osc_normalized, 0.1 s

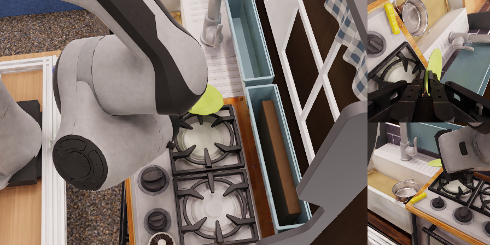R 337 -15 103, 41 58 -70, 41 57 71, 5. Camera 295 -424 803, 5 48 -88, 99 -11 0

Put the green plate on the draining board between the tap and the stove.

[0.008, 0.056, -0.009, -0.002, 0.000, 0.007, 1.00]
